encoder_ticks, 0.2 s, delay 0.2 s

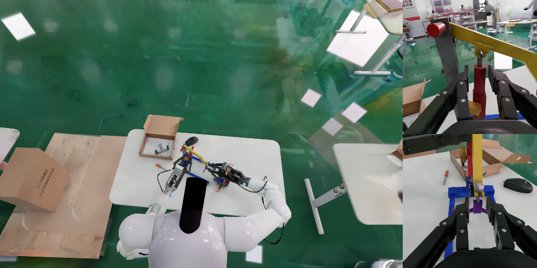R joints 67 -45 -60 42 -17 -64 -35, 460 -84 151, 46 84 -29, 88 -47 0, 26. L joints -28 73 30 -79 -19 28 103, 508 42 218, 91 -42 3, -41 -90 -12, 30. Camera -116 -36 1495, 52 0 -85, 3 -100 1
2811,1532,1364,2520,1849,1320,1646,26,1733,2875,2388,1154,1832,2362,3215,30

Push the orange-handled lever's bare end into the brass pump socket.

2798,1591,1377,2489,1877,1215,1627,26,1767,2703,2418,1167,1868,2475,3169,31
